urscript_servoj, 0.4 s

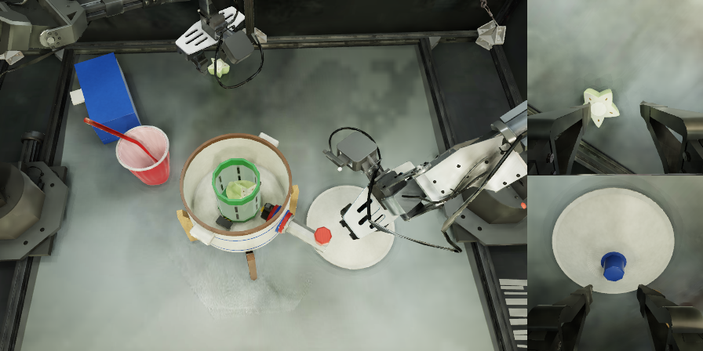R joints 24 -10 43 -25 55 90, -50 -186 89, 26 22 -94, -62 78 1, 46. L joints 39 36 -21 -1 78 89, 324 81 54, -6 1 -100, -67 74 4, 49. Camera -317 -14 778, 44 -1 -90, -3 -100 0
servoj([0.4102, -0.1787, 0.7460, -0.4311, 0.9544, 1.5684]) # right
rq_move(41) # right
servoj([0.6747, 0.6313, -0.3640, -0.0233, 1.3539, 1.5614]) # left
rq_move(26) # left

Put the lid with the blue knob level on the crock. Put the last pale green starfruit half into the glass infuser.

servoj([0.6502, 0.6549, -0.4463, 0.0184, 1.3666, 1.5463]) # left
rq_move(20) # left
